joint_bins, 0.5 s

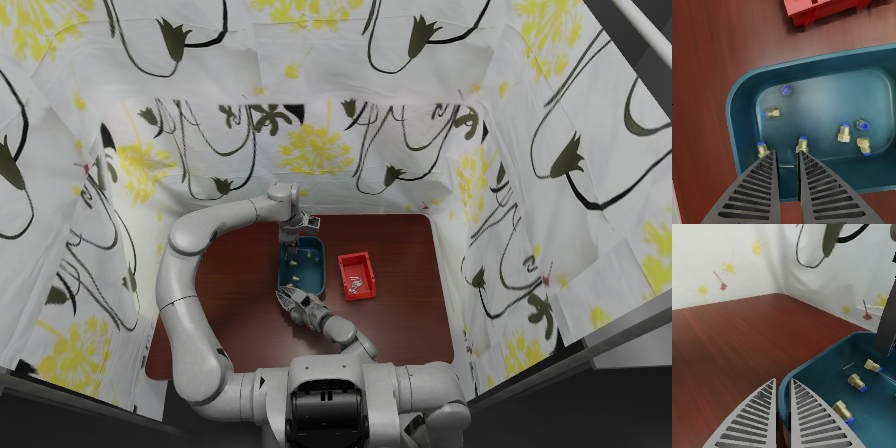R joints -93 -11 -37 -135 -19 -45 18, 402 145 62, 63 62 -46, 73 -68 9, 12. L joints -33 26 119 -87 -35 42 -58, 558 99 91, 5 0 -100, -98 17 -5, 21. Camera -135 -3 1289, 55 -4 -83, -5 -100 1

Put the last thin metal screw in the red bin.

128 128 128 128 128 128 128 18 135 134 133 135 135 114 131 46
